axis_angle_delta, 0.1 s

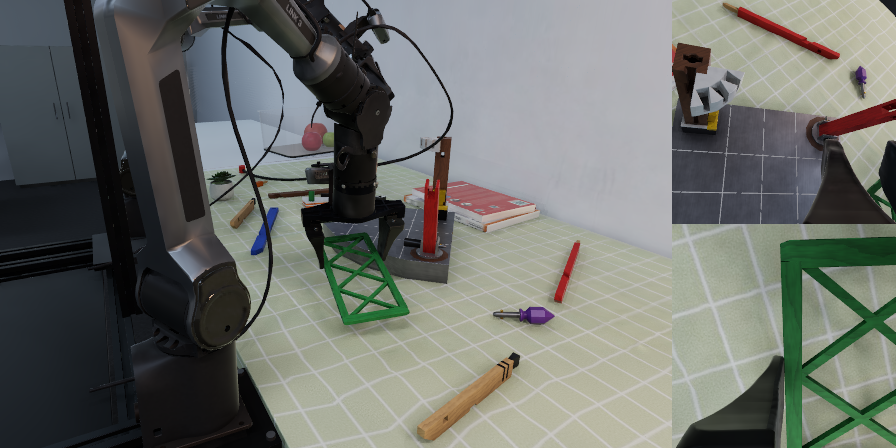R 246 -150 71, 8 18 -98, 97 -25 4, 85. L 402 17 284, 40 -65 -64, -67 -68 28, 23. Camera -46 -676 337, 42 84 -34, 89 -45 0

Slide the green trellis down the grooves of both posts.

right position: 1.4 0.8 1.8; rotation: 0.42 -0.22 -0.88 9.3; gripper: 4.5
left position: -2.3 -1.7 2.6; rotation: -0.98 0.20 -0.03 7.4
